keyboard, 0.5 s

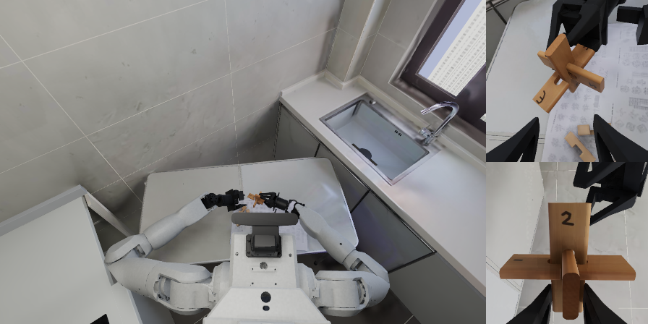R 69 1273 621, -92 1 40, 0 -100 2, 27. L -23 1251 587, 78 57 27, 15 24 -96, 49. Camera 1445, -2 83 55, 100 2 0

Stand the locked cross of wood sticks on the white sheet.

R> x10 L> d7 r8 w21 k4 e14 j14
